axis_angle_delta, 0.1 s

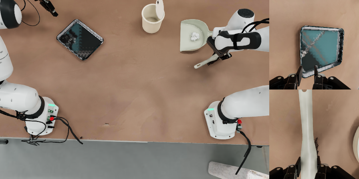R 333 -506 96, -12 -2 -99, 85 51 -11, 35. L 572 483 133, -37 -47 -80, -50 -63 60, 28. Camera -190 -8 1175, 27 -1 -96, 2 -100 1

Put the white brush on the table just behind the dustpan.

right position: -0.5 -0.3 -1.5; rotation: 0.60 -0.40 0.69 1.5; gripper: 0.0
left position: 0.0 0.0 0.0
